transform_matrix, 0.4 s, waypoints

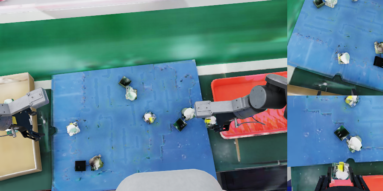R 302 -200 87, 1 34 -94, 100 -6 -1, 36. L 345 360 112, 9 -33 -94, -96 -28 1, 69. Camera 93 47 1085, 31 -3 -95, -10 -99 0
right matrix: 0.061 0.998 0.013 0.302 0.937 -0.061 0.344 -0.200 0.344 -0.009 -0.939 0.087; gripper: 0.036
left matrix: 0.270 -0.959 0.090 0.345 -0.901 -0.285 -0.327 0.360 0.339 0.007 -0.941 0.112; gripper: 0.069

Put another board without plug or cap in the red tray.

right matrix: 0.013 1.000 0.006 0.349 0.939 -0.014 0.344 -0.333 0.344 0.001 -0.939 0.074; gripper: 0.000
left matrix: 0.307 -0.946 0.105 0.333 -0.887 -0.324 -0.328 0.298 0.345 0.007 -0.939 0.082; gripper: 0.070
